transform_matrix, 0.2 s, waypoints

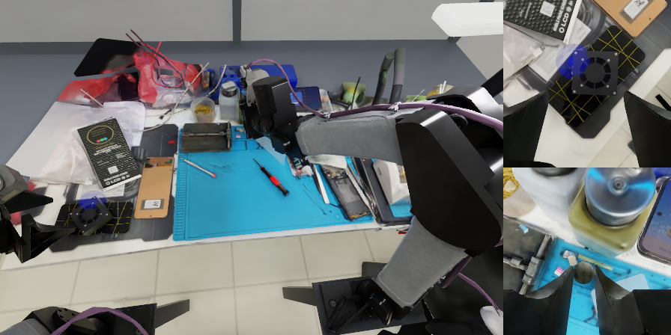R 457 -63 48, 78 27 -56, 32 -95 -1, 22. L 221 350 88, 53 -59 -61, -76 -65 -2, 84. Camera 56 4 543, 46 -11 -88, -11 -99 6
right matrix: 0.531 0.320 0.784 0.457 0.169 -0.947 0.273 -0.063 0.830 -0.012 -0.557 0.048; gripper: 0.022
left matrix: 0.389 -0.756 0.527 0.221 -0.473 -0.655 -0.590 0.350 0.791 -0.020 -0.612 0.088; gripper: 0.084

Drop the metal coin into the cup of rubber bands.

right matrix: 0.494 0.321 0.808 0.459 0.150 -0.947 0.284 -0.061 0.856 -0.019 -0.516 0.073; gripper: 0.020
left matrix: 0.388 -0.756 0.527 0.221 -0.474 -0.654 -0.590 0.350 0.791 -0.021 -0.612 0.088
